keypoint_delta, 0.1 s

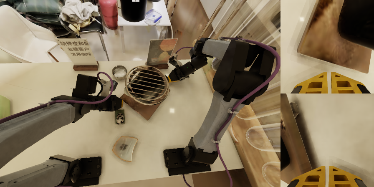R 189 535 326, -64 75 -16, 67 65 35, 0. L -63 516 182, 69 68 25, 73 -65 -23, 0. Camera 563, 5 91 41, 100 -6 0

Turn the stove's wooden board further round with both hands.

R501509487502491473501493470 L502510497508493493509494494
